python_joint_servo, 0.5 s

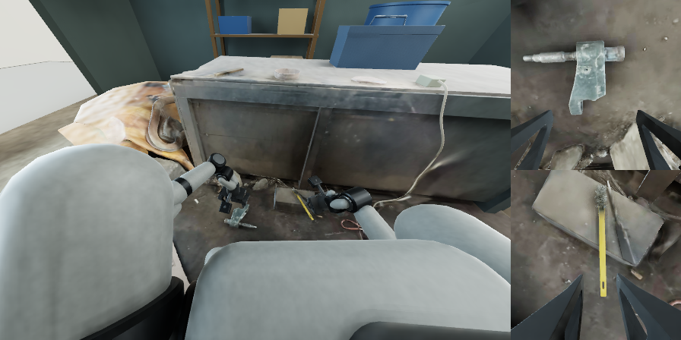R joints 25 40 3 -144 22 73 -7, 413 -201 170, 46 19 -87, 38 -93 0, 34. L joints -27 31 -37 -84 -82 -77 -56, 441 155 130, -7 2 -100, 27 96 1, 89. Torso joints 25. Base. Camera 64 59 744, 70 -1 -71, -1 -100 0
right.servo_j([0.432, 0.691, 0.048, -2.508, 0.391, 1.283, -0.124])
right.gripper.move(0.034)
left.servo_j([-0.466, 0.549, -0.638, -1.472, -1.432, -1.343, -0.975])
left.gripper.move(0.089)
torso.move(0.025)
base.move(0.000, 0.000, 0.000)

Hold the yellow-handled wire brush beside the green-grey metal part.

right.servo_j([0.432, 0.691, 0.048, -2.508, 0.395, 1.283, -0.124])
right.gripper.move(0.035)
left.servo_j([-0.467, 0.549, -0.639, -1.471, -1.429, -1.343, -0.972])
torso.move(0.019)
